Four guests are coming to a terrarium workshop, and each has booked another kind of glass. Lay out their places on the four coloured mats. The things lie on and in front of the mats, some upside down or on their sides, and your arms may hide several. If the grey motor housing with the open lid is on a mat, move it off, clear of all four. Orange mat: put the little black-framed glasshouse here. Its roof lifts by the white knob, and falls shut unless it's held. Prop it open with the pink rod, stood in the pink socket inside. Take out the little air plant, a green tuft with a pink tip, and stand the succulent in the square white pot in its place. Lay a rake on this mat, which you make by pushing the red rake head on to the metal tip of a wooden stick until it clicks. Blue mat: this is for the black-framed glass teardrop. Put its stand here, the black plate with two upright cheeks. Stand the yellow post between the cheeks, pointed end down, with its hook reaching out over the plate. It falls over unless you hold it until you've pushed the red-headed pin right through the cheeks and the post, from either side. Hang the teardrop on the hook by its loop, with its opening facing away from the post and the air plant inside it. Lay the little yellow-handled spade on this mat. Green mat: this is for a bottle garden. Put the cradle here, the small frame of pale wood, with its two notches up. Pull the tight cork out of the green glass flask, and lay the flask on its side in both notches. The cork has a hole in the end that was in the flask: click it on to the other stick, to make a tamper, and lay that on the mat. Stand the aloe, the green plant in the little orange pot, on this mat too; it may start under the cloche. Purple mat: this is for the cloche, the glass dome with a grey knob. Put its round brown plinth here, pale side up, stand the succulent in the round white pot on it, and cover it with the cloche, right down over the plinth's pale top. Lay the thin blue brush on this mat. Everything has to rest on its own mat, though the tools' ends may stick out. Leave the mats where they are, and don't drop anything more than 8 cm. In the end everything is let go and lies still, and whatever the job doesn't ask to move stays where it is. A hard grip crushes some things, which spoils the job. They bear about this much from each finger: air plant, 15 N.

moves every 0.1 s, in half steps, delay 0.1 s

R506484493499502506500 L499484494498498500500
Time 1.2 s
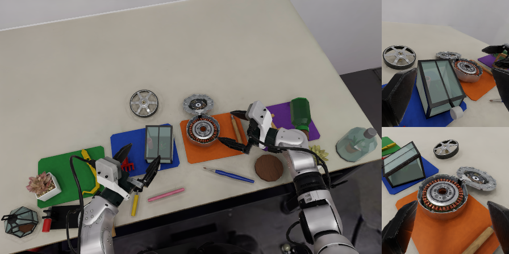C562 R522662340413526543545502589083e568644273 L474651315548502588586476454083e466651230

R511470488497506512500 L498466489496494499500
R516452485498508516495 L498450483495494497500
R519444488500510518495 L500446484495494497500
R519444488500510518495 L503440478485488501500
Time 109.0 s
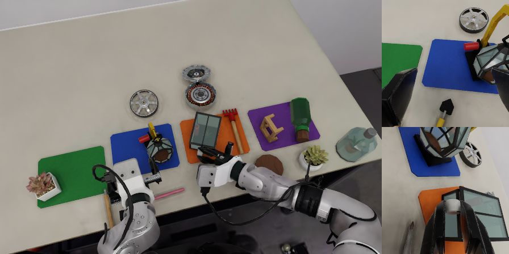C562 R505667323424534556516426566017e579635275 L467654307471546584594498534082e462649232

R498450500495500503500
R500450502488502506500
R499450506484502507500
R500448508484502507500
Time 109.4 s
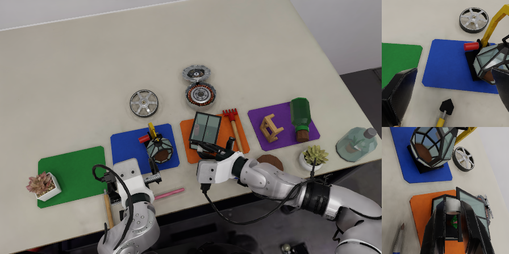C562 R505659323424535555517429569017e580632276 L467654307471546584594498534082e462649232

R501450513485500505500
R503450515485500505500
R504454517484500507500
R506454520484502507500
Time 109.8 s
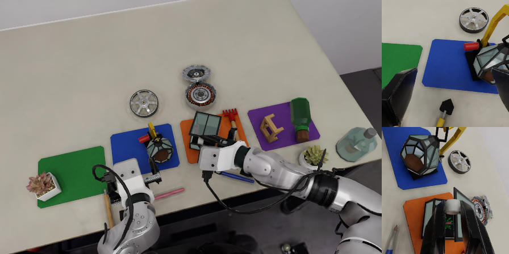C562 R505651325423540551518437576017e581627279 L467654307471546584594498534082e462649233

R505456522486502507500 L530494503496512499492
R506460526487502505500 L560488506492524500492
R505468522490502506500 L571488504490528500495
R506468526490502506500 L579492506489532502481
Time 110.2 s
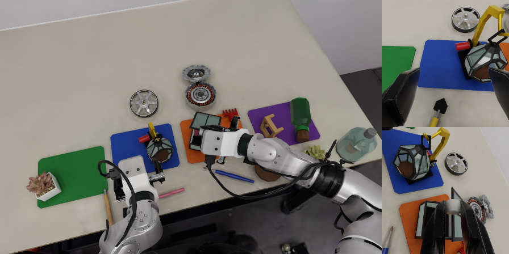C562 R506646328422542547519444581017e580624281 L474652308480549585597499523071e463648237

R508466528488502506500 L582492509489536502482
R506470526490502506500 L566494509491530502490
R508474528490502506500 L565502511487530503490
R509472533488502506500 L572504518485532503491
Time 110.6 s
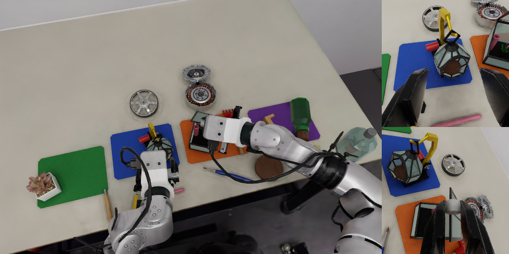C562 R507643331422543545519449584017e579622282 L484650310493552585600501508054e464647244

R507474530491502504500 L560504516489528502495
R509478531490502506500 L557514519487528501491
R509478533488502506500 L564516527486532499491
R509480531490504506500 L555510527488528499495
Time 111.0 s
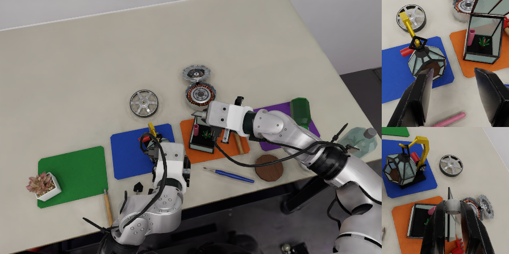C562 R507640336421545541520454587017e577621284 L495651314508558581599501490041e466644251

R510482535488504506500 L553522530485530501500
R510484535488502506500 L552526534485532501500
R511484533491504504500 L540520530489526502500
R512490529491504504500 L529524527491518502500
